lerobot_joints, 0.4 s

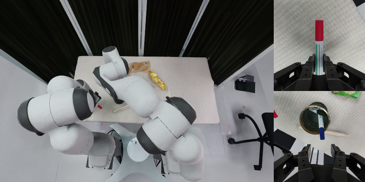R joints 87 23 -46 -110 22 105 -51, 351 142 196, -30 -15 -94, 59 -80 -6, 42. L joints -2 1 20 -170 -10 171 107, 302 358 49, 2 -2 -100, -82 57 -2, 14. Camera -26 21 1139, 38 2 -93, 8 -100 1
{"right_j1.pos": 87.2, "right_j2.pos": 23.2, "right_j3.pos": -46.0, "right_j4.pos": -110.0, "right_j5.pos": 22.1, "right_j6.pos": 105.0, "right_j7.pos": -51.0, "right_grip.pos": 50, "left_j1.pos": -2.2, "left_j2.pos": 0.8, "left_j3.pos": 19.9, "left_j4.pos": -169.7, "left_j5.pos": -9.8, "left_j6.pos": 170.9, "left_j7.pos": 106.9, "left_grip.pos": 16}

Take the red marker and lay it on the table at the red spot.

{"right_j1.pos": 87.2, "right_j2.pos": 28.3, "right_j3.pos": -44.3, "right_j4.pos": -106.6, "right_j5.pos": 19.1, "right_j6.pos": 103.8, "right_j7.pos": -55.5, "right_grip.pos": 50, "left_j1.pos": 1.8, "left_j2.pos": 8.7, "left_j3.pos": 12.7, "left_j4.pos": -166.2, "left_j5.pos": -19.9, "left_j6.pos": 174.3, "left_j7.pos": 115.8, "left_grip.pos": 0}
